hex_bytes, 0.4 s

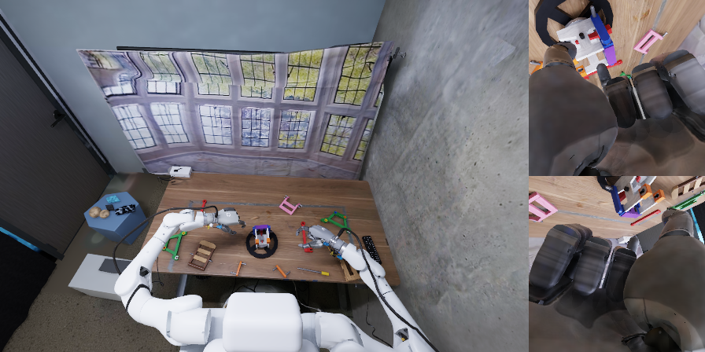R 190 1055 485, -66 75 -2, 16 12 -98, 43, tips -57 -142 233, -53 -194 234, -23 -147 130, -4 -151 127, 16 -156 123. L -121 1097 561, 19 96 19, 80 -26 54, 34, tips -70 145 224, -69 189 224, -30 149 127, -9 149 125, 11 154 120. Camera 1293, 1 76 65, 100 -1 0

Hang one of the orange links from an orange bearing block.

85F7F77DB757662B2E8468008008008008008008008008008008008008008008006CD65A87480B94BB74A51800800800800800800800800800800800800800800800
